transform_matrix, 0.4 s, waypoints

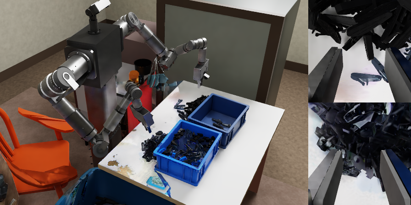R 331 -87 128, 27 13 -95, 79 -60 14, 25. L 507 395 183, 1 0 -100, -12 -99 0, 28. Camera 874 -1473 1332, -28 78 -56, 94 34 0
right matrix: 0.549 0.790 0.271 0.331 0.793 -0.595 0.128 -0.087 0.263 0.145 -0.954 0.128; gripper: 0.025
left matrix: 0.992 -0.125 0.009 0.507 -0.125 -0.992 0.000 0.395 0.009 -0.001 -1.000 0.183; gripper: 0.028

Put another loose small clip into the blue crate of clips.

right matrix: 0.554 0.790 0.262 0.315 0.793 -0.597 0.120 -0.082 0.251 0.141 -0.958 0.087; gripper: 0.023
left matrix: 0.992 -0.125 0.008 0.507 -0.125 -0.992 0.001 0.395 0.008 -0.002 -1.000 0.183; gripper: 0.029
